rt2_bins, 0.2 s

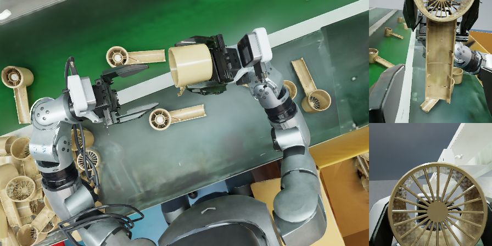R 299 -41 337, 10 75 65, 99 -7 -7, 57. L 298 28 283, -6 -100 7, -100 7 7, 60. Camera 222 -10 699, -1 0 -100, -33 -94 0

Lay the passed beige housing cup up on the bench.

0 128 128 129 128 127 129 139 128 127 128 128 128 128 72
